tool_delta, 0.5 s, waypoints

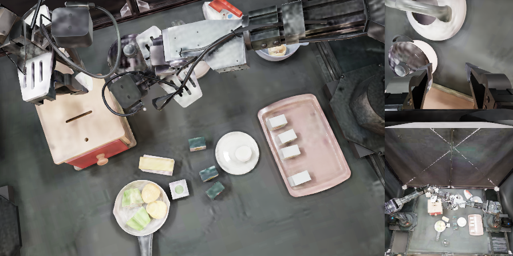R -64 597 276, -17 96 23, 56 29 -78, 49. L -207 503 226, 41 91 -1, -15 7 99, 35. Camera 709, -2 97 26, 100 2 0

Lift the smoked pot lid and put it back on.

R482394516481476579501 L563545481481492427489
